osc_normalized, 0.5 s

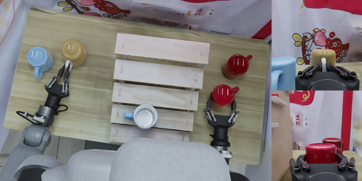R 318 -293 79, 100 0 -8, 0 -100 1, 79. L 381 291 83, 97 -25 -3, -25 -97 0, 12. Camera 108 10 1320, 16 1 -99, 8 -100 0

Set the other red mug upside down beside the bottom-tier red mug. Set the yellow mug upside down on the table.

[0.001, 0.004, -0.048, 0.001, 0.002, 0.004, 0.16, -0.002, -0.001, -0.045, -0.007, 0.002, 0.002, 1.00]
